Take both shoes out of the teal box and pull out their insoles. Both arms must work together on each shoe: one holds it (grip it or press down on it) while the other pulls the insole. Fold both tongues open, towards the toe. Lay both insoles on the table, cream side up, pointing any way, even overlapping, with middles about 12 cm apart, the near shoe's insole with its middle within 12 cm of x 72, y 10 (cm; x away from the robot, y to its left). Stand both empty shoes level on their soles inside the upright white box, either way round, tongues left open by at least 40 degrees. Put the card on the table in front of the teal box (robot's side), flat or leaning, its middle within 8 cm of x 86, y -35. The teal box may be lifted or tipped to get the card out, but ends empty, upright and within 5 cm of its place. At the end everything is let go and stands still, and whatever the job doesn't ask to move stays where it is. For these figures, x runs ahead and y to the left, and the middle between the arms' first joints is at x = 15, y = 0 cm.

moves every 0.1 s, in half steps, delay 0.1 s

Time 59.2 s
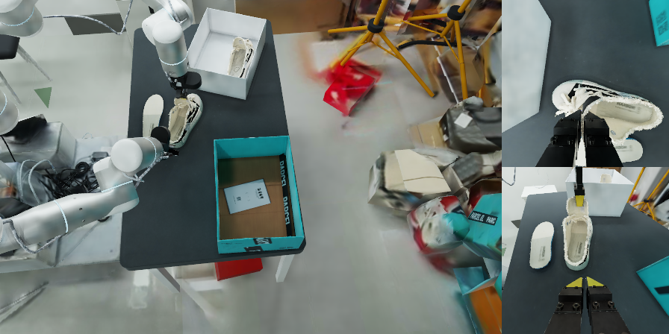C563 R424823440513583555597501475002e334732323 L433820496501600505488505401004e367710591

R509518605494504500500e616494546
R503514600496502498500e608494548
R496516582496502500500e586494544
R497510554e554496531
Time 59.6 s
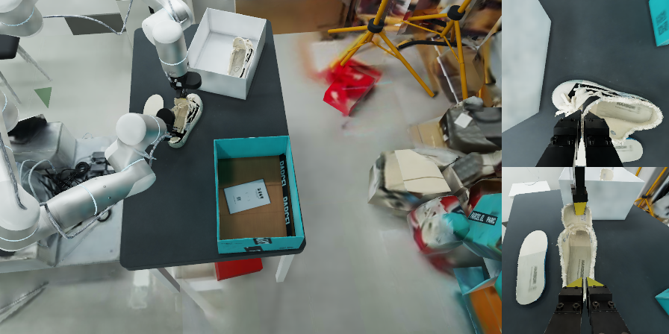C563 R425826460516584551595501470002e353731330 L433820496501600505488505401004e367710591

R501506522e525498513
R502504500
R502504494
R502504496
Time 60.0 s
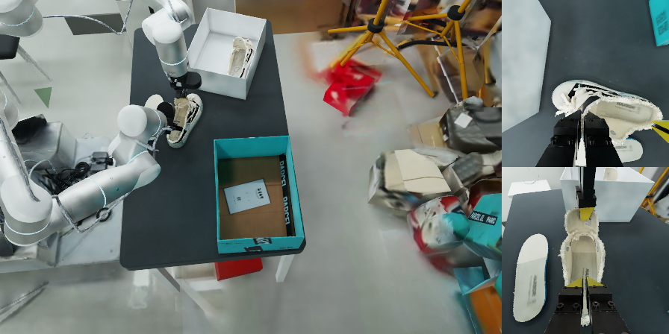C563 R425826465515585551596500471002e359731334 L433820496501600505488505401004e367710591

R502502496
R502502496
R502502496
R502502496
R502502496
R500502496
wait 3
R502506500
R502512502
R504520506
R503526510500502500500
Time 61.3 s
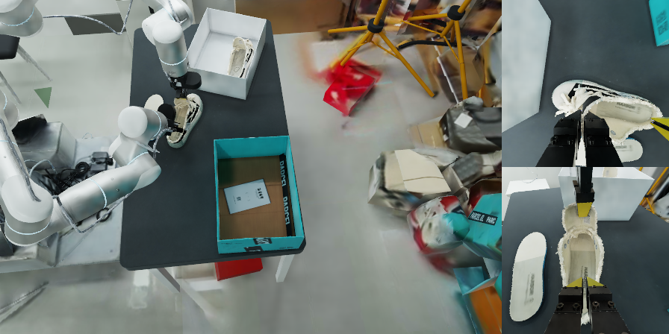C563 R425828465516585551595500470002e360732334 L433820496501600505488505401004e367710591

R503528512
R503530512
R503528514
R503528514
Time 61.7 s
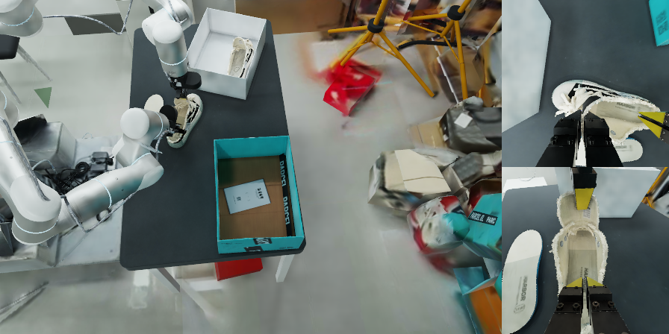C563 R426833467516585550595500469002e363735336 L433820496501600505488505401004e367710591

R503526514
R503524512
R502514508500500500540
R502506504500500500540
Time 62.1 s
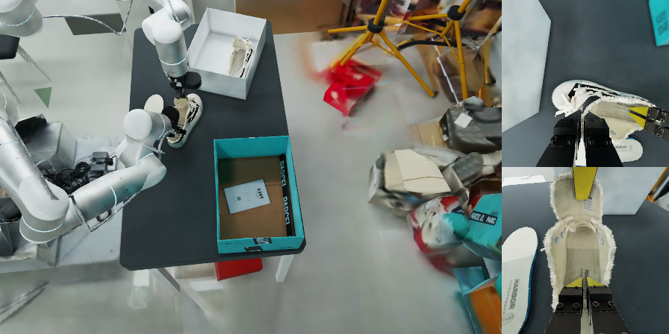C563 R427838469516585550595500469016e365739338 L433820496501600505488505401004e367710591

R502500502500500500540
R502500502500500500537
R502498502500500500526
R500498502500500500512
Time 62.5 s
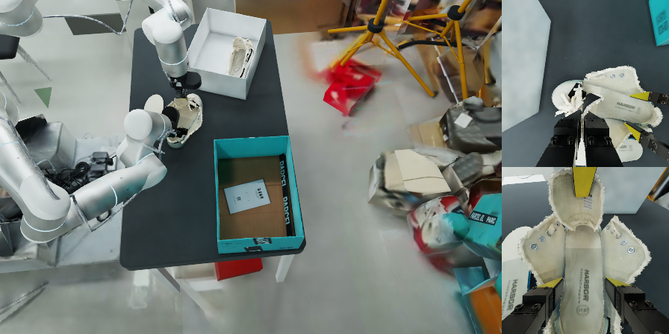C563 R427838469516585550595500469064e366739338 L433820496500600505488505401004e367710591

hold
hold
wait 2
R500504502
R500508504
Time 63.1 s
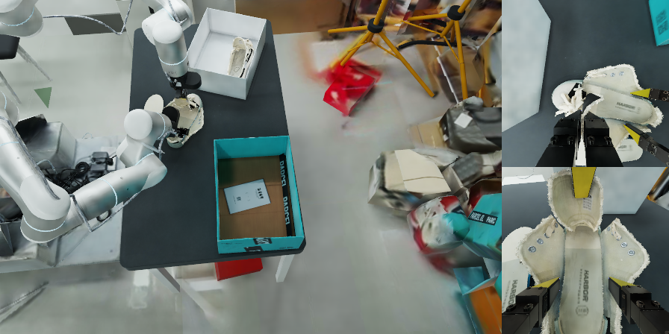C563 R427838469516585550595500469071e366739338 L433820496500600505488505401004e367710591

R502514504
R502520504
R500524504
R500524502
